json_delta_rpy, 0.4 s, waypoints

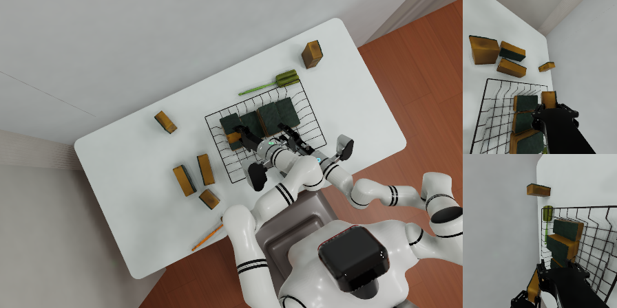R 389 -90 140, 85 24 -47, -50 5 -87, 61. L 454 48 188, 64 27 -72, 76 -9 64, 27. Camera 329 139 1225, 7 -4 -100, -49 -87 0

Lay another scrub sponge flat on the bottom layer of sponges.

{"right": {"position": {"x": 1.1, "y": -0.6, "z": 7.0}, "rotation": {"roll": 0.4, "pitch": 0.1, "yaw": 0.6}, "grip": 1.00}, "left": {"position": {"x": 0.0, "y": 0.2, "z": 0.1}, "rotation": {"roll": 0.3, "pitch": -0.2, "yaw": 0.1}, "grip": 0.32}}
